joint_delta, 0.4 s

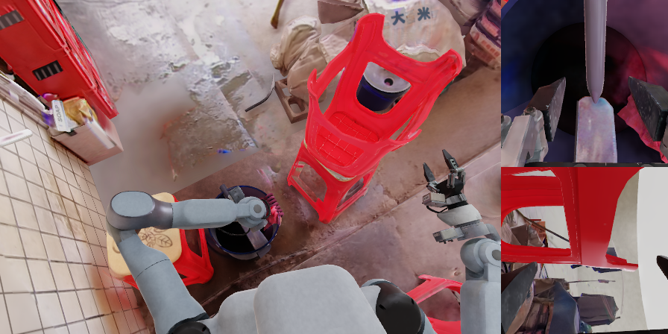R joints -130 56 99 121 -20 26 -1, 352 -527 823, 100 4 0, 0 2 100, 101. L joints 159 64 -92 -111 -157 -29 -68, 382 66 443, 25 11 -96, 40 -92 0, 54. Camera 105 72 1637, 36 -7 -93, -18 -98 0

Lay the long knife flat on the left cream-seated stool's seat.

R500500500500500500500501 L510504506517505503510501
